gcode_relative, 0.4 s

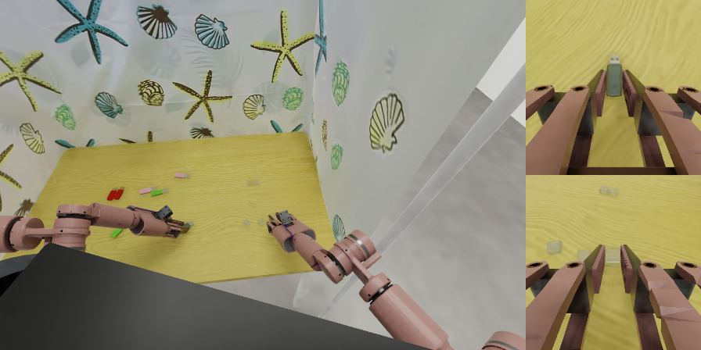R 460 82 32, 62 45 -64, 59 -81 1, 17. L 361 358 22, 43 -25 -87, -50 -87 0, 19. Base. Head 15 50. Camera 59 18 728, 62 16 -77, 25 -97 0

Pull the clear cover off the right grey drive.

T1 G91 G1 X-1.1 Y-3.4 Z-14.1 A-0.4 B0.4 C-0.1 S30.9
T2 G91 G1 X1.5 Y0.8 Z-1.1 A-0.4 B-0.3 C0.1 S31.3
